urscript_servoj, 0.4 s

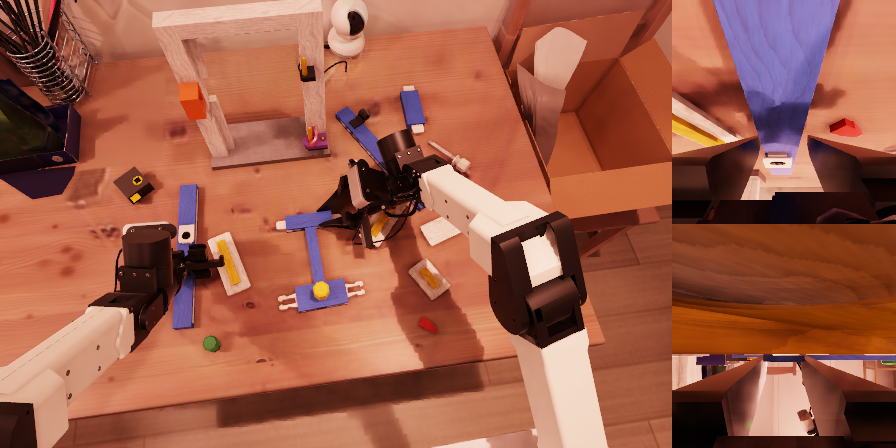R joints 14 145 109 -31 -56 -64, 488 -41 20, 1 86 -51, -100 2 0, 28. L joints -12 111 57 5 -5 -7, 460 223 16, 64 -3 -76, 5 100 0, 44. Camera 152 -4 752, 40 -7 -91, -16 -99 0
servoj([0.2370, 2.5300, 1.9015, -0.5467, -0.9702, -1.1199]) # right
rq_move(175) # right
servoj([-0.2071, 1.9384, 1.0031, 0.0847, -0.0951, -0.1256]) # left
rq_move(128) # left

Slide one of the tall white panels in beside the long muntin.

servoj([0.2325, 2.5362, 1.9045, -0.5624, -0.9320, -1.1232]) # right
rq_move(255) # right
servoj([-0.2393, 1.8345, 1.0398, -0.0724, -0.1200, 0.0499]) # left
rq_move(126) # left
